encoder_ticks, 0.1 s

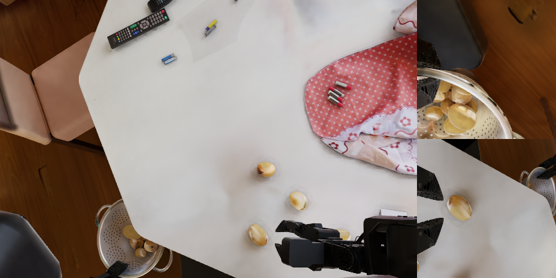R joints -6 -74 85 -114 -10 -1 -2, 66 -167 64, 12 63 -77, 98 -17 1, 28. L joints 51 27 2 -79 98 19 -3, 2 324 -78, 38 -23 -90, 85 -29 43, 12. Camera 130 -228 915, 23 24 -94, -9 -96 -26
1982,1201,3020,755,1935,2035,2029,28,2625,2350,2067,1144,3168,2264,2013,12

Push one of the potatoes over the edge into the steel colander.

1983,1201,3022,755,1934,2034,2029,27,2625,2350,2067,1144,3168,2264,2013,0
